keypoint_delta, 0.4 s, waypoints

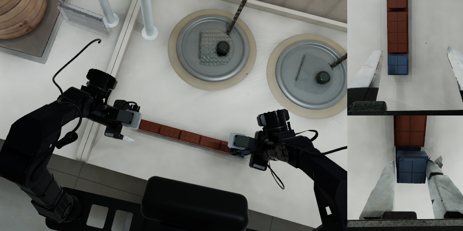R 227 918 99, -26 96 8, 26 -1 96, 31. L -114 881 166, 62 77 -16, -26 1 -96, 70. Camera 967, 0 97 22, 100 0 0

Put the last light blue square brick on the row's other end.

R497503499504500511497500487 L500500500501500504499500495
